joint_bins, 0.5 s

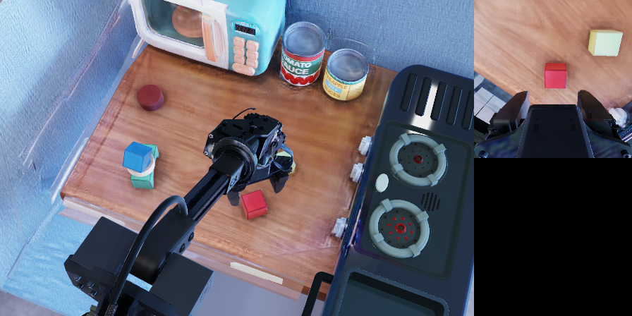R joints -4 8 24 1 58 -47, 296 -20 83, -3 1 -100, 66 -75 -3, 51. Camera -12 -122 846, 40 17 -90, 38 -92 0

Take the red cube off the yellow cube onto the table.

128 128 127 128 128 128 255
